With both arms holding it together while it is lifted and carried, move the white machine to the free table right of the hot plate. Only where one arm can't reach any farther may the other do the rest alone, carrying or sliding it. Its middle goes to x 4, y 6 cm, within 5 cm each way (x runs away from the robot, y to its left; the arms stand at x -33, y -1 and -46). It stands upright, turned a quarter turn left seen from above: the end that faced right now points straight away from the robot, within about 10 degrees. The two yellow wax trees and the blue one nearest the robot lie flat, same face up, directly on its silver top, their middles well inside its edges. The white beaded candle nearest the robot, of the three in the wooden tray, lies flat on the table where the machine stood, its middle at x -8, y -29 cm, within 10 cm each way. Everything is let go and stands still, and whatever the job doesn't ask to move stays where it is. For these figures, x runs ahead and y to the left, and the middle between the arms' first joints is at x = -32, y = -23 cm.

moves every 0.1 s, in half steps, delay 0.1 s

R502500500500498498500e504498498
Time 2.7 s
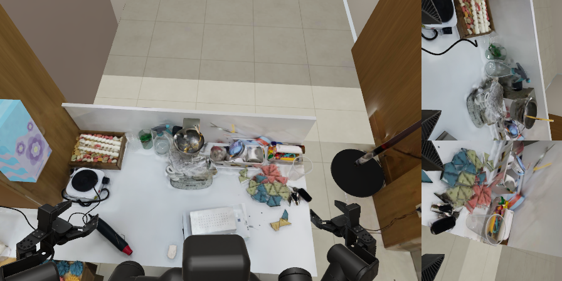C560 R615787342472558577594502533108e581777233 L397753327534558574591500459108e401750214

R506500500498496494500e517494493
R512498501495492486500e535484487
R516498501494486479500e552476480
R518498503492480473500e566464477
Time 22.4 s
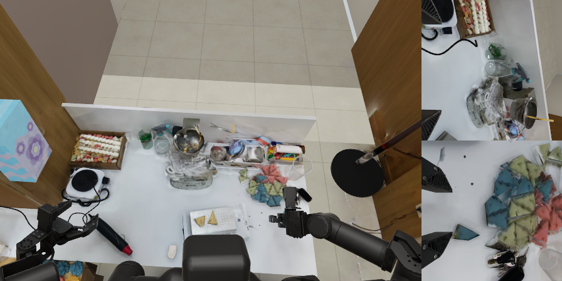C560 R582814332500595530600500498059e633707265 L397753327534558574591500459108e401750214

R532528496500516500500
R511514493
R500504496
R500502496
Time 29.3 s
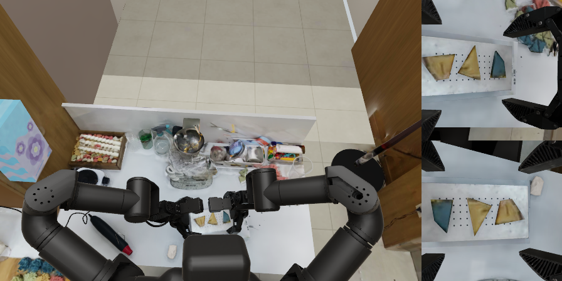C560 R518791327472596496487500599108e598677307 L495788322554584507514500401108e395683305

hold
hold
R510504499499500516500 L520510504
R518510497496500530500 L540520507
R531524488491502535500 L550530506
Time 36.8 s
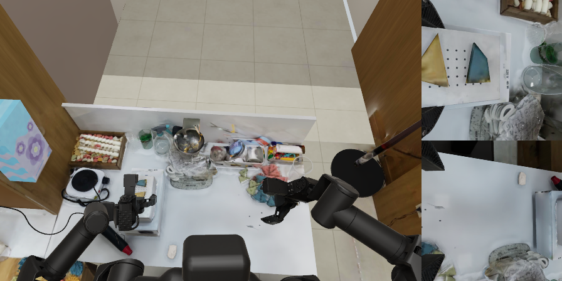C560 R547764332450586503505500600108e633700265 L432796351501584555600500498091e380743255

L500530498
L500528494
L498522496
L498520496
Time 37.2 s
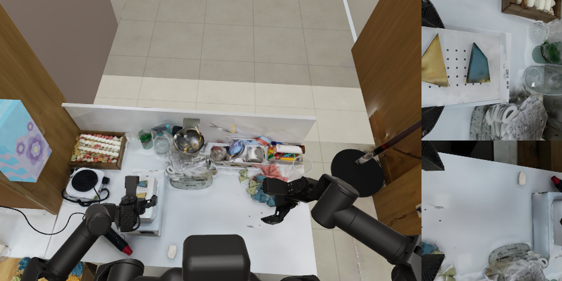C560 R547764332450586503505500600108e633700265 L433801351502584555600500498091e381745254

L498514496498500502517
L500510496498500502517
L500506496498500500515
L499516488496500500508
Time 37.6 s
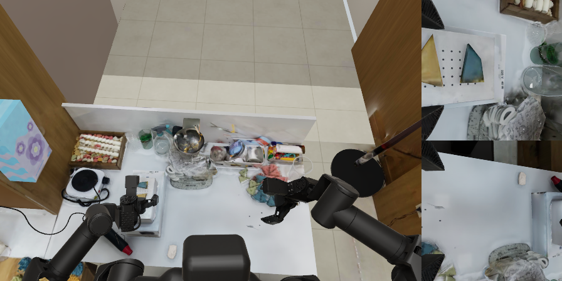C560 R547764332450586503505500600108e633700265 L432801352501583556600500498103e382746254

L499516488
L501516486
L501512490
L498508494
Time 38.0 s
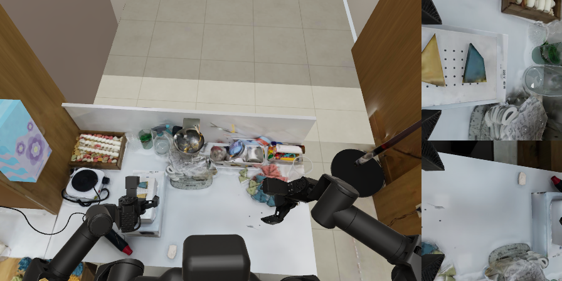C560 R547764332450586503505500600108e633700265 L433802352501583556600500498108e382746254

L498506498
hold
hold
hold
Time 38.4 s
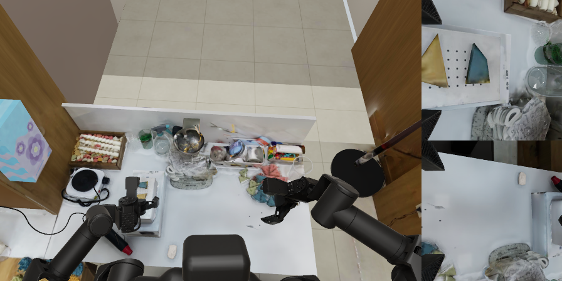C560 R547764332450586503505500600108e633700265 L432803351501584555600500498108e382745254

hold
L500468496
L500438494
L494406506502496502500
L491394513502490500500
L480416549506472498489
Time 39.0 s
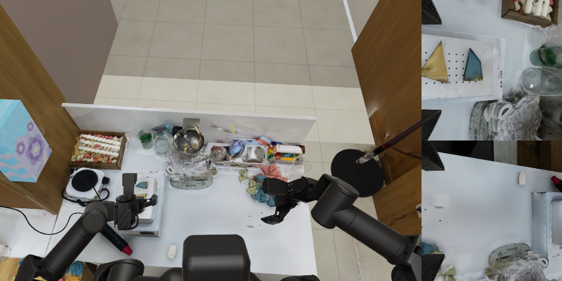C560 R547764332450586503505500600108e633700265 L432790350500585553600499501108e379740257

L472448572506458496489e479434565
L474472578504454496482e490450573
L468480578504454498487
L472486578504452494483
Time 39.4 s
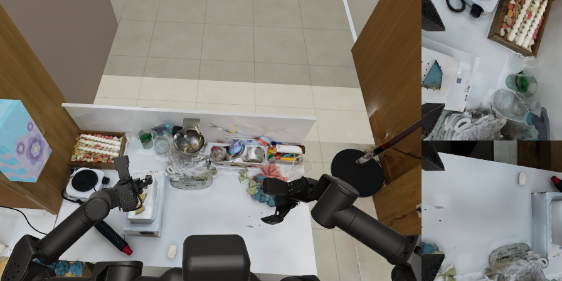C560 R547764332450586503505500600108e633700265 L426780363486583554595497531093e377732269

L474486582505452492488
L467494584505454492482e510460579
L448498582504452498487e508446577
L436512579502454498486
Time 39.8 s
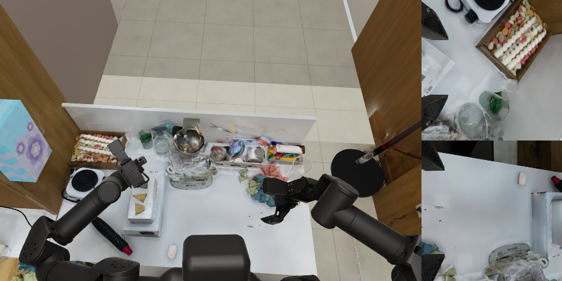C560 R547764332450586503505500600108e633700265 L419779379472583548578491561075e382735283

L430524577502456496492
L423540566502460496490
L419550556502464498493
L418554552502466498490
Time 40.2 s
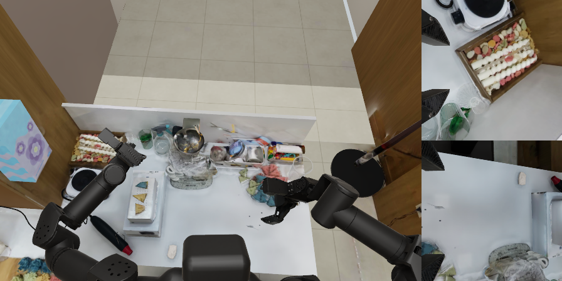C560 R547764332450586503505500600108e633700265 L405785394461583540557488581062e388735294

L418556550502468496493e531508537
L416556550502468496491e537506543
L416552548500468498494
L431544541500474498493
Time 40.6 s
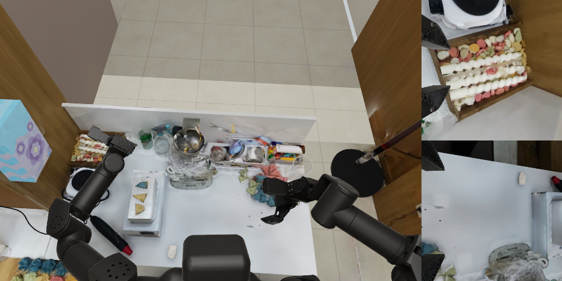C560 R547764332450586503505500600108e633700265 L388797404455583532537485592052e395738301

L443534534502478498495
L467518517502486498500
L490504505
L498498502
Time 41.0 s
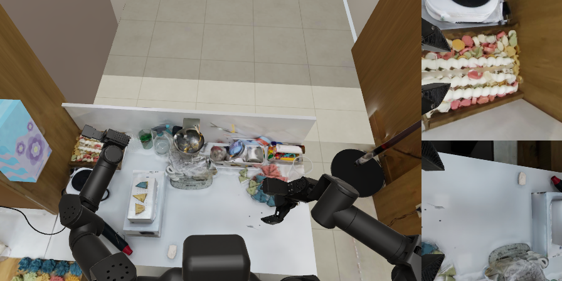C560 R547764332450586503505500600108e633700265 L379803410452584526525484596046e402739308

hold
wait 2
L488514501496496502493
L476528502492492503493
L478534500492492503492
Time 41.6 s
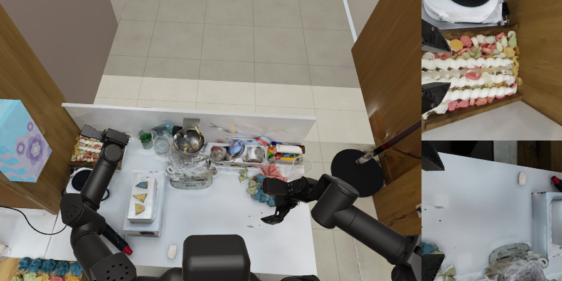C560 R547764332450586503505500600108e633700265 L378805410451584524523486596043e404739310

L484528501494492502495
L490526499
L496526500
L497522492
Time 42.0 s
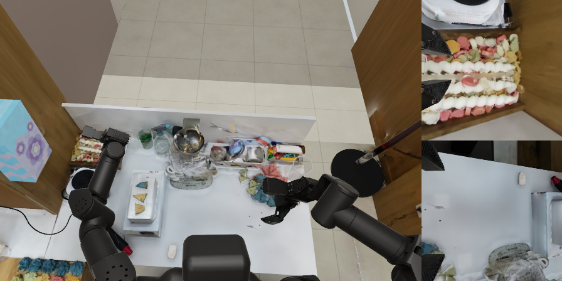C560 R547764332450586503505500600108e633700265 L375811410450584519519489598037e410739314

L497518488
L495516488
L495518490
L496508496500500500463
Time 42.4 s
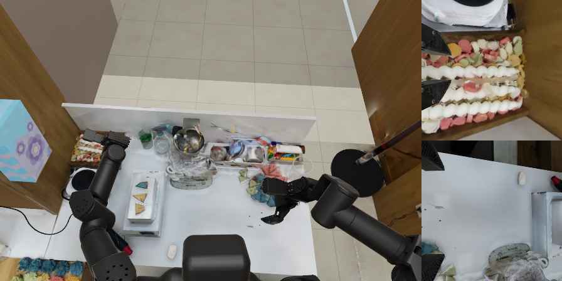C560 R547764332450586503505500600108e633700265 L375815409450584519519489598037e411740313

L498500498500500500463
L498498498500500500473
L498500498500500500482
L498500498500500500482
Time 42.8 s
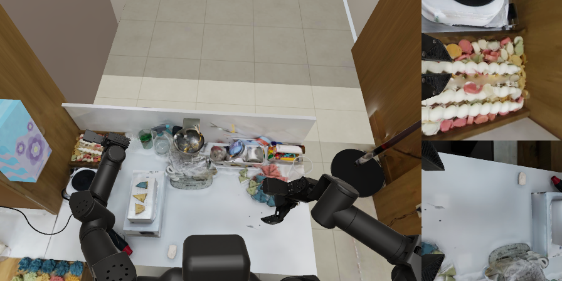C560 R547764332450586503505500600108e633700265 L375815408450584519519489598019e410741313

L498498498500500500482
hold
hold
hold
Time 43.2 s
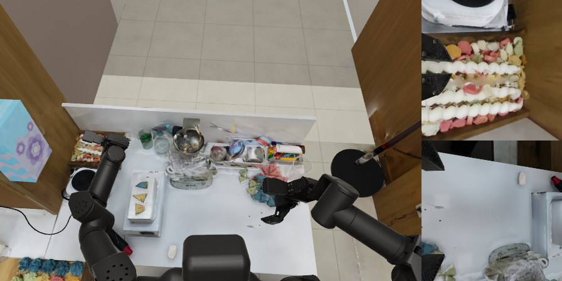C560 R547764332450586503505500600108e633700265 L375815408450584519519489598019e409741312

hold
L502468498
L506438498
L520416496502504500490
L537410489502506500490
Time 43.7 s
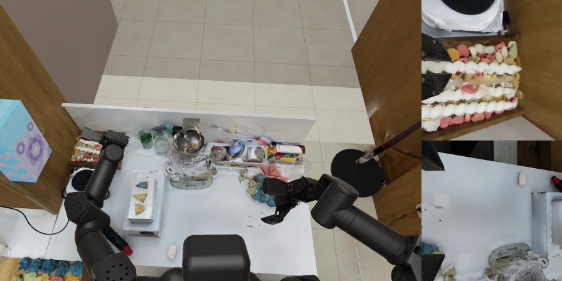C560 R547764332450586503505500600108e633700265 L376808407450584518519490598019e406739310

L570420473502514500490
L597430461502522500490
L610440452500524500490
L606440452500524500490
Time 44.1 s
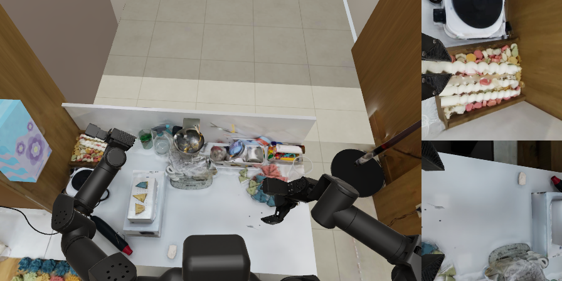C560 R547764332450586503505500600108e633700265 L391792400452585523528490595019e396735304

L600434448502528504490
L605432444502532502490
L604446428500542502490
L600454420502552502490
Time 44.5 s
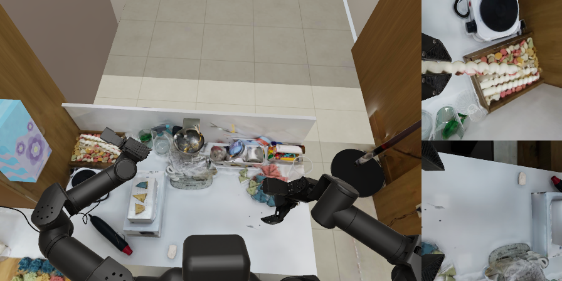C560 R547764332450586503505500600108e633700265 L412780388458585532547490588019e387719301

L589474413502558502490
L581486412502560500490
L569494411500558500490
L563498411500558500490
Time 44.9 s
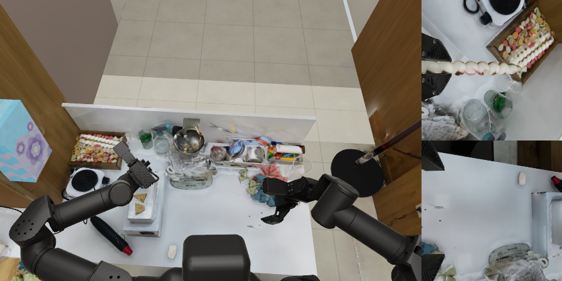C560 R547764332450586503505500600108e633700265 L430775371474584547578489562019e379714289

L561500412500558500490
L561500412500558500490
L561498412500558500490
L561498412500558502490
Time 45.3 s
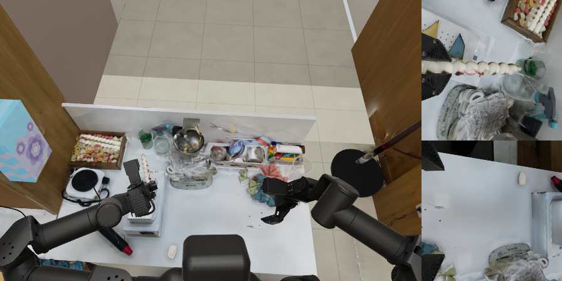C560 R547764332450586503505500600108e633700265 L444776353496584553597489524019e374711274

L563500417502558502490
L566504419502558500490
L570516425502558502490
L576526428502558504490
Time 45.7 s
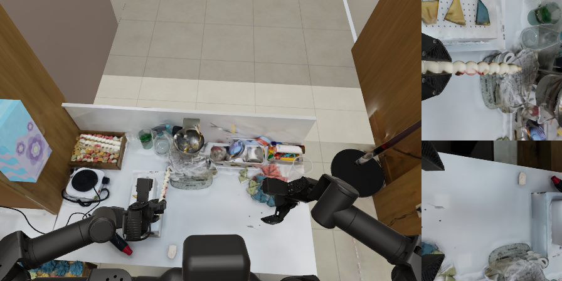C560 R547764332450586503505500600108e633700265 L457777336518584551598490481019e372710266

L589544433504558506490
L597558437504560506490
L605574440502558506490
L604580450503554508490
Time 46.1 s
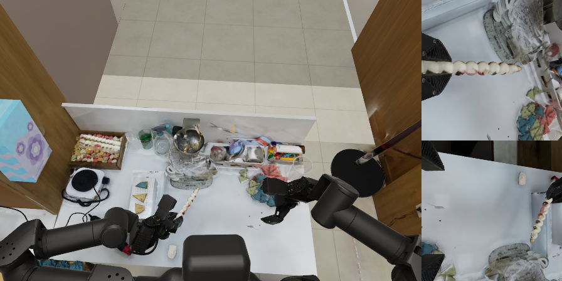C560 R547764332450586503505500600108e633700265 L475786324535583543582496443019e375715277

L606588450505554508490e570594610
L606588452505554508490e583602595
L589588461502540506490
L570584471502530504490
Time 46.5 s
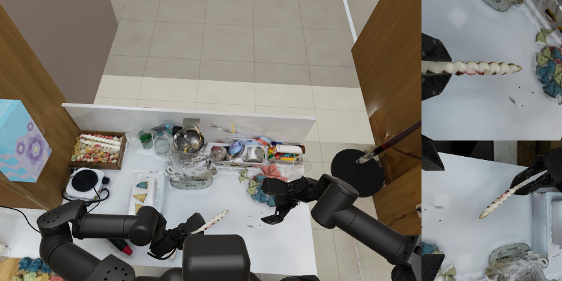C560 R547764332450586503505500600108e633700265 L496802315544584533555504417019e388730297

L542590479500518504490
L525592486498508502490
L511576491e517548483
L507556490e511540483
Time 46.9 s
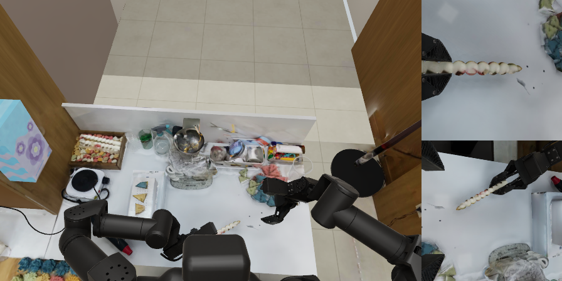C560 R547764332450586503505500600108e633700265 L504819313546584529546505411019e397741302

L504538494
L502530498
L500516498500500500527
L502504498500502500527
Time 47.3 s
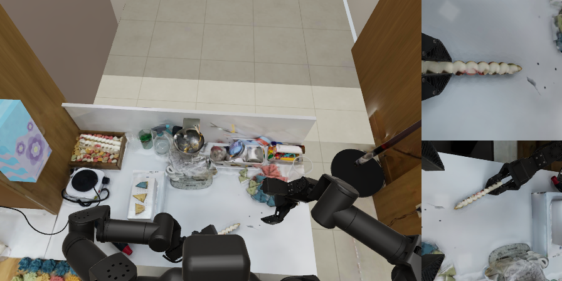C560 R547764332450586503505500600108e633700265 L505826312546584528546505411019e398746299

L502500498500502502523
L500500500500500502509
hold
hold
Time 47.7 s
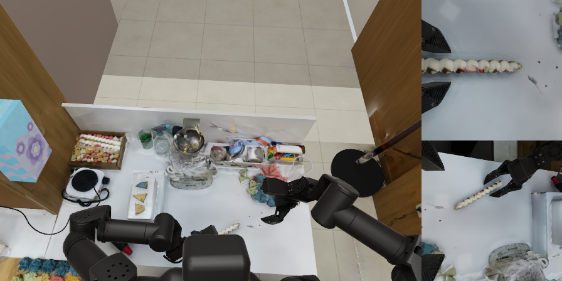C560 R547764332450586503505500600108e633700265 L505826311545585528545505411043e399746300

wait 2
L500474500500500500507
L500448500500500500507
L500420502502502498509
L494406500502502498506
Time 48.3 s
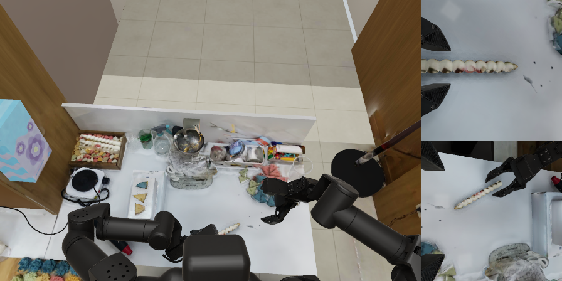C560 R547764332450586503505500600108e633700265 L505820311545585527545504411050e398744301

L490400499e484472503
L488402497e486474501
L490420497
L492434499
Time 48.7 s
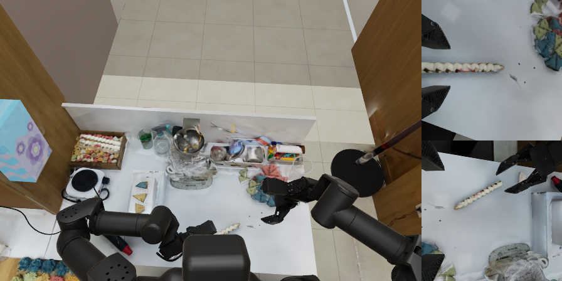C560 R547764332450586503505500600108e633700265 L503802310545585527545504411054e395738302

L496464502
L500488504
hold
hold
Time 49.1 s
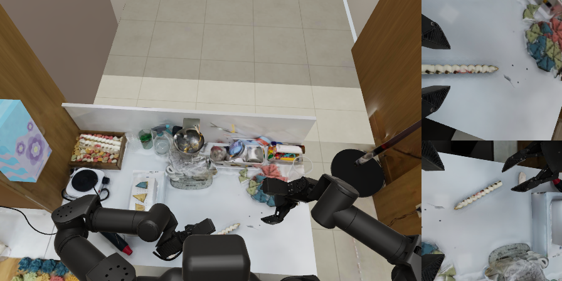C560 R547764332450586503505500600108e633700265 L502795310546585528545505411054e395735303

hold
hold
hold
hold
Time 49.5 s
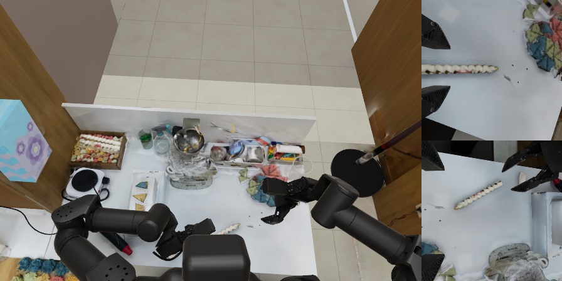C560 R547764332450586503505500600108e633700265 L502795310546585528545505411054e395735303

hold
hold
hold
hold
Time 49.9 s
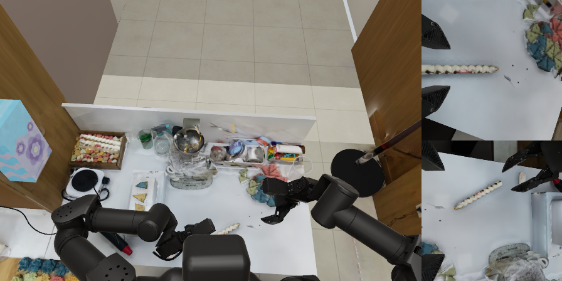C560 R547764332450586503505500600108e633700265 L502795310546585528545505411054e394734303

hold
hold
hold
hold
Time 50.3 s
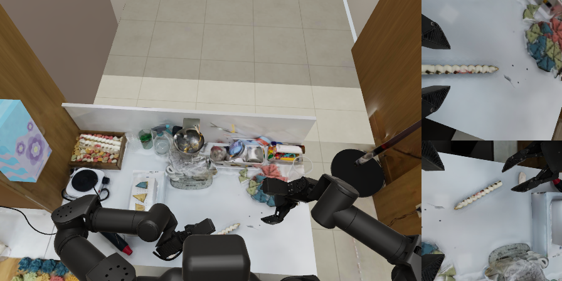C560 R547764332450586503505500600108e633700265 L502795310546585528545505411054e394734303

done
